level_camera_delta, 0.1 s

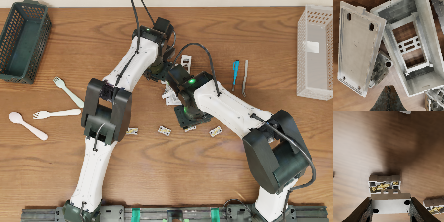R 88 850 261, 4 100 -4, 95 -3 32, 36. L -27 871 426, 5 100 4, 90 -2 -44, 0. Camera 899, 1 94 33, 100 -1 0

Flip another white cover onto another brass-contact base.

R501501499500500500495 L507508530507499499500
